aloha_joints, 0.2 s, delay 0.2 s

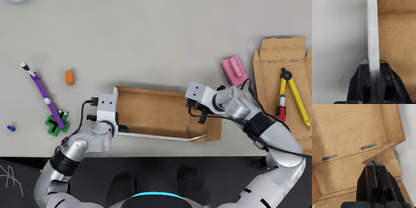R joints -70 -55 76 6 47 40 43, 318 -111 40, 13 39 -91, 95 -32 -1, 0. L joints -21 43 -19 -21 -104 58 70, 294 138 28, 58 -4 -81, -7 -100 0, 9. Camera 60 6 938, 28 1 -96, 3 -100 0
[-0.373, 0.756, -0.333, -0.372, -1.812, 1.015, 1.226, 0.10, -1.214, -0.966, 1.325, 0.111, 0.821, 0.705, 0.743, 0.00]

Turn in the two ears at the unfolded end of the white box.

[-0.373, 0.756, -0.333, -0.372, -1.812, 1.015, 1.226, 0.00, -1.195, -1.249, 1.218, -0.365, 1.034, 0.881, 0.548, 0.00]
